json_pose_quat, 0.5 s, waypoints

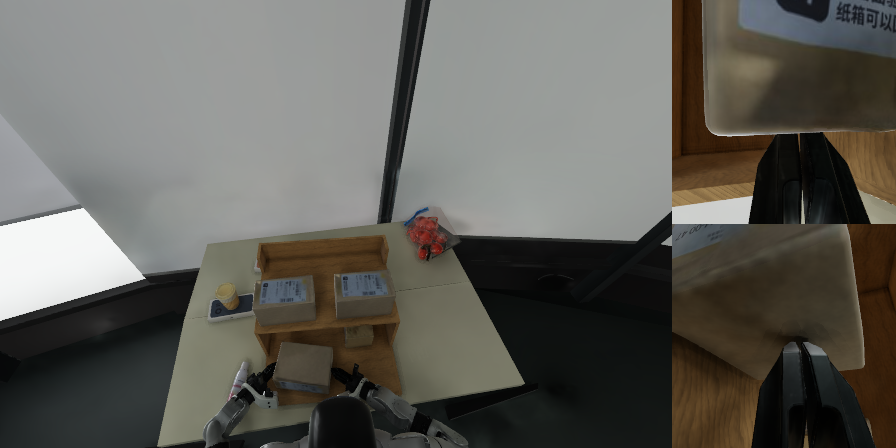R 235 12 82, 56 80 -21, 40 -4 92, 0. L 262 197 75, 77 -59 -25, -27 5 -96, 0. Camera -56 6 1043, 70 -3 -71, -5 -100 -1
{"right": {"position": [0.235, 0.012, 0.082], "rotation": [0.079, 0.360, 0.689, 0.624], "gripper": 0.000}, "left": {"position": [0.262, 0.197, 0.075], "rotation": [0.236, -0.395, 0.685, -0.565], "gripper": 0.000}}

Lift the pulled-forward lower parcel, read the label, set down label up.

{"right": {"position": [0.272, 0.025, 0.123], "rotation": [0.079, 0.338, 0.715, 0.607]}, "left": {"position": [0.245, 0.177, 0.119], "rotation": [0.252, -0.403, 0.655, -0.588]}}
